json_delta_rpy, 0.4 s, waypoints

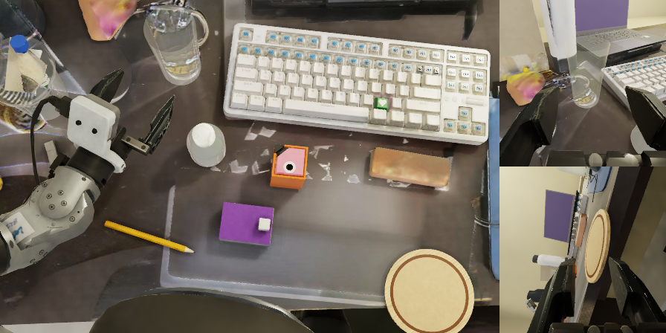R 65 -245 18, 100 3 -6, -6 -21 -98, 35. L 324 163 98, 93 -33 -15, -33 -94 1, 69. Camera 100 0 729, 23 3 -97, 14 -99 0

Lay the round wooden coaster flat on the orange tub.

{"right": {"position": {"x": -7.3, "y": 16.2, "z": -17.1}, "rotation": {"roll": 12.2, "pitch": -3.2, "yaw": -4.0}, "grip": 0.42}, "left": {"position": {"x": -0.3, "y": -0.1, "z": 0.2}, "rotation": {"roll": 0.0, "pitch": 0.0, "yaw": 0.1}, "grip": 0.88}}
